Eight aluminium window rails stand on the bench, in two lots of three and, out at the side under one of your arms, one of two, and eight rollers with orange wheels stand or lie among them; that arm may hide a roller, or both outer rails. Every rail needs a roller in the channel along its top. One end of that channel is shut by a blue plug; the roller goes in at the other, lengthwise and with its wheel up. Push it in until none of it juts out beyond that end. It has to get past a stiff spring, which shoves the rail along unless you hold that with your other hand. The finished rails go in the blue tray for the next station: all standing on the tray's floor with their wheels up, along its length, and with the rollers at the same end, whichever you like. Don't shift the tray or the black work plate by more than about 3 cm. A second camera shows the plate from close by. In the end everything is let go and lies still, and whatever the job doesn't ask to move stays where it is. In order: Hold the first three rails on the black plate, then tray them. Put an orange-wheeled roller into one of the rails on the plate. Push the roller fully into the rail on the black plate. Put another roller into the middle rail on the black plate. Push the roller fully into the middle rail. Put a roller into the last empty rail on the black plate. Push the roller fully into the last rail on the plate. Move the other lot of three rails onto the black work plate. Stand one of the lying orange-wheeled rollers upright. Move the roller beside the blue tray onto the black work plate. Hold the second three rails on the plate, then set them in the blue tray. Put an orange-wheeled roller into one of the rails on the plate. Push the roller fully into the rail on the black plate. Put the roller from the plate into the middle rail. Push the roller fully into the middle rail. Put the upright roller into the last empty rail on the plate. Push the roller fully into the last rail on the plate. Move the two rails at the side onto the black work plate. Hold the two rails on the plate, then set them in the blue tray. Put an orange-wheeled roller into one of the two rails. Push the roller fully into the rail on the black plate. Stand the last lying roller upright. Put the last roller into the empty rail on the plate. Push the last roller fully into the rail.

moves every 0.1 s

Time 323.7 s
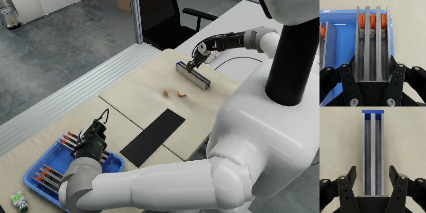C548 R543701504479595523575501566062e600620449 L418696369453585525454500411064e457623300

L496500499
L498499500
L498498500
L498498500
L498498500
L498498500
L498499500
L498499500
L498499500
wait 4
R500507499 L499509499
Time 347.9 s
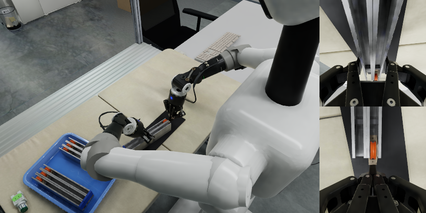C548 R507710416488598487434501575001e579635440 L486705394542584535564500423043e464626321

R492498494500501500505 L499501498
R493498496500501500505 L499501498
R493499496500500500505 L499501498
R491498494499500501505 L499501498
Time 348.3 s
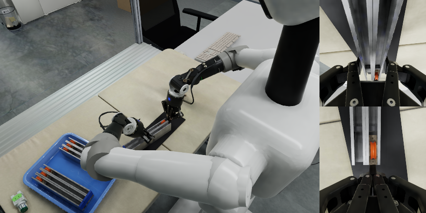C548 R505710414488599488434501575001e576635439 L486705394542584535564500423043e464626321

R491497493499500501505 L499501498
R493498495500500500505 L499501498
R494498496499500501505 L499501498
R495498496499500501505
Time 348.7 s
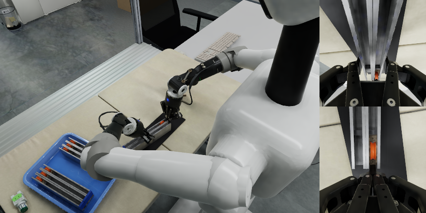C548 R504710414489599489434502575001e575635438 L486705394542584535564500423043e464626321

R495498496499500501505
R495497496499500501505
R495497496499500502505
R495498496499500502505
R496498496499499502505
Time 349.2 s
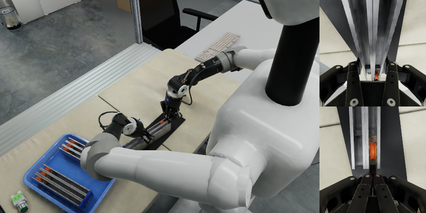C548 R504710414489599489435501576001e575635438 L486705394542584535564500423043e464626321

R496498496499499502505
R496497496498500501505
R496497496498500501505
R496498496499500501505
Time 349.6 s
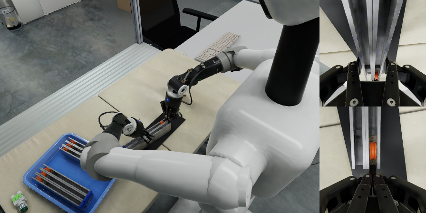C548 R504710414489599489435502576001e575635438 L486705394542584535564500423043e464626321

R496498496499500502505
R496498496499499502505
R496498496499499501505
R496497496499500501505
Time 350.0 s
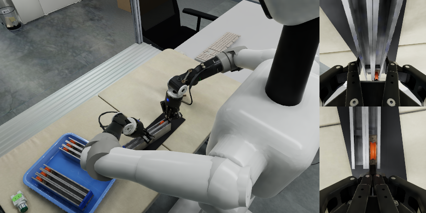C548 R504710414489599489434501575001e575635438 L486705394542584535564500423043e464626321

R496497496499500501505
R503499502499499501505
R510500508498499501505
R515500520502499498540
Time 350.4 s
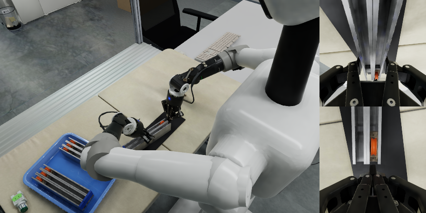C548 R507710416489599488433502575007e577634439 L486705394542584535564500423043e464626321

R516499529506499495540
R513497533508497493540
R512498537509497492533
R510498534508498492521
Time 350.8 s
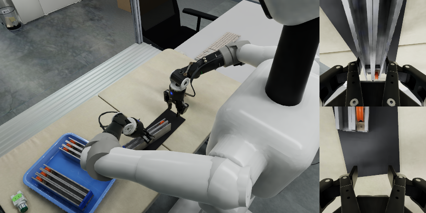C548 R513710429500600498430501572060e577630441 L486705394542584535564500423043e464626321

R511498534508498492509
R511498535508497492500
R510498534508497492500
R510498534509497492500
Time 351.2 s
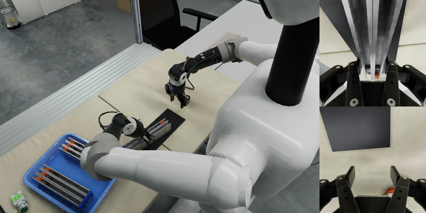C548 R518710443512599510427501569065e575627442 L486705394542584535564500423043e464626321

R510498534509497492500e489486502
R510498533508497493500e488485502
R508496531508497494500
R507497527507498494500
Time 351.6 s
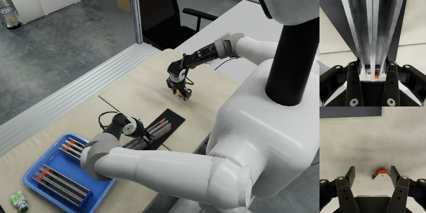C548 R522710454520596521425501566065e571623443 L486705394542584535564500423043e464626321

R506498522505498495500
R505498518505499496500
R503499510503500497500e490489500
R502500508502499498500e489488499
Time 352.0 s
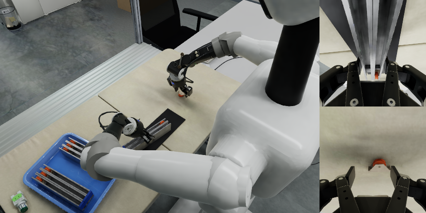C548 R525710461526593526424503565065e568622442 L486705394542584535564500423043e464626321

R500497512504498498500
R502498511503499498500
R502499508502499498500
R502500508e492493498
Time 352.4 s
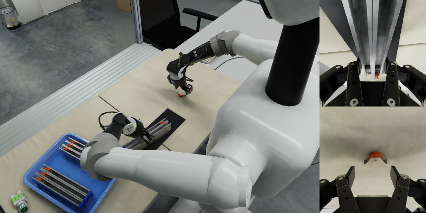C548 R526710465528591530423503563065e566620441 L486705394542584535564500423043e464626321

R501500507502500498500e490491498
R500497510503499498500
R499499505
R500499502
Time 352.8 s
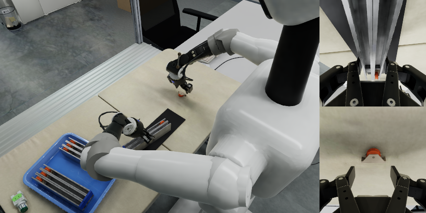C548 R526710467529590532422503563065e564618440 L486705394542584535564500423043e464626321

hold
hold
R500510501
R500520501
R502522498
